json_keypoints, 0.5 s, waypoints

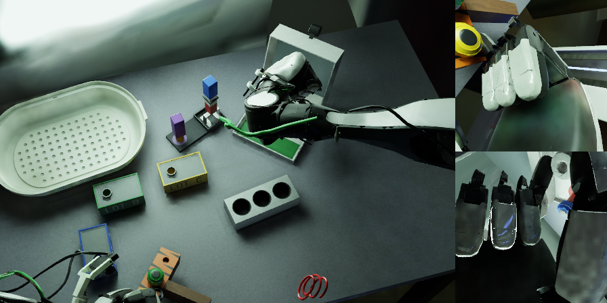R 520 -192 62, 1 0 -100, -88 48 -1, 22, tips 42 97 68, 45 49 72, 24 75 5, 38 73 -10, 51 70 -25. L 262 207 69, 29 -19 -94, -68 -73 -6, 37, tips 34 -100 76, 37 -37 79, 22 -73 12, 37 -72 -1, 51 -71 -14. Camera -18 164 1008, 46 -17 -87, -35 -94 0
{"right": {"points": [518.3, -191.5, 182.2, 537.9, -201.8, 62.4, 501.1, -181.7, 62.0], "thumb": [41.7, 96.6, 67.6], "index": [45.0, 48.8, 72.4], "middle": [24.1, 75.0, 4.9], "ring": [38.0, 72.6, -9.9], "little": [50.8, 69.5, -25.4]}, "left": {"points": [227.3, 230.8, 181.1, 243.1, 186.7, 67.0, 281.7, 228.3, 70.4], "thumb": [34.2, -100.0, 75.9], "index": [36.6, -37.4, 78.5], "middle": [22.0, -72.8, 12.2], "ring": [37.0, -72.0, -0.6], "little": [51.4, -70.6, -13.8]}}

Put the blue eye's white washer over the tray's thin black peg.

{"right": {"points": [521.5, -194.7, 164.5, 532.2, -202.0, 44.6, 511.0, -190.1, 44.4], "thumb": [41.8, 96.7, 67.6], "ring": [38.1, 72.7, -9.8]}, "left": {"points": [227.3, 230.8, 181.0, 249.2, 193.3, 67.5, 275.6, 221.7, 69.8], "thumb": [34.2, -100.1, 75.9]}}
